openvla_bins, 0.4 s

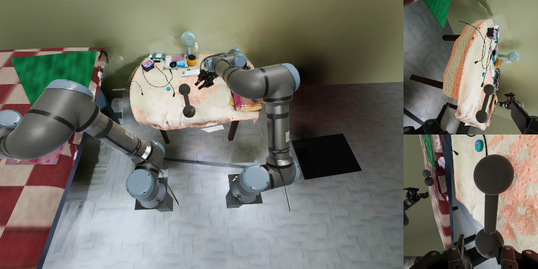R -23 -313 1149, -77 61 18, 47 35 81, 44. L -671 -115 984, 63 -35 70, 22 -77 -59, 88. Camera 1469, -1 -48 -88

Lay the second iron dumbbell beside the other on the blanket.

128 128 128 128 128 128 129 208 103 158 129 150 166 255
